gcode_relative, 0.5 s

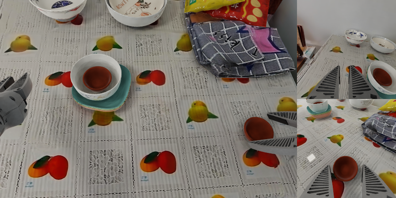R 479 -229 39, 43 44 -79, 72 -70 0, 93. L 588 344 118, 83 4 -56, 15 -98 15, 27. Camera 265 110 574, 50 -9 -86, -7 -100 7

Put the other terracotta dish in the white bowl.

T1 G91 G1 X0.4 Y0.0 Z-1.0 A-0.1 B0.0 C0.1 S64.2
T2 G91 G1 X0.0 Y0.0 Z0.0 A0.0 B0.0 C0.0 S28.0
